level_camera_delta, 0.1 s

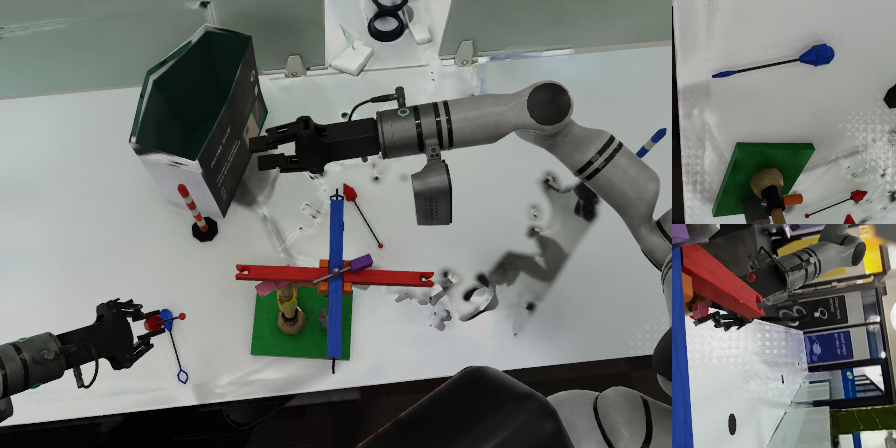R -83 656 342, -98 15 -9, -16 -98 10, 34. L -248 821 171, 61 68 41, -29 -30 91, 20. Camera 1017, 0 93 36, 100 0 0

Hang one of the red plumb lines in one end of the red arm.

R477501493505495506501 L513496507501494491480
